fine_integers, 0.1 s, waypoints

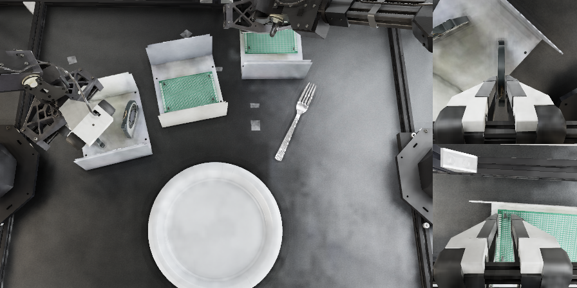R 355 -72 25, 43 16 -89, 8 -99 -13, 14. L 88 267 65, -6 -6 -100, -81 59 1, 8. Camera -161 11 788, 29 -1 -96, 0 -100 1
35513,-7173,2527,-29147,-760,-6717,1363,8757,26709,6474,13869,-27247,462,807

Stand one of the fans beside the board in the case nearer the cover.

35013,-7175,5027,-29104,-913,-6709,1337,8757,26709,10474,13814,-27303,625,0
